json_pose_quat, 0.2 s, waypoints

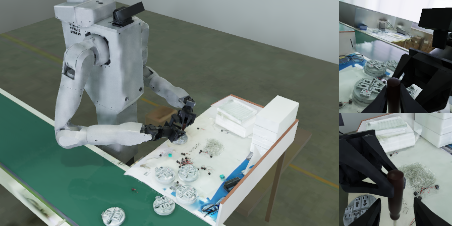R 415 50 167, 35 88 -33, 90 -41 -15, 39. L 420 68 193, 42 -91 1, -88 -41 24, 15. Camera 1230 -1276 1348, -46 68 -56, 83 56 0
{"right": {"position": [0.415, 0.050, 0.167], "rotation": [0.361, -0.710, -0.404, -0.450], "gripper": 0.039}, "left": {"position": [0.420, 0.068, 0.193], "rotation": [0.450, 0.635, -0.306, 0.548], "gripper": 0.015}}

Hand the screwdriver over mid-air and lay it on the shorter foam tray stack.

{"right": {"position": [0.411, 0.039, 0.171], "rotation": [0.362, -0.710, -0.403, -0.451], "gripper": 0.040}, "left": {"position": [0.426, 0.103, 0.194], "rotation": [0.448, 0.636, -0.306, 0.549], "gripper": 0.000}}
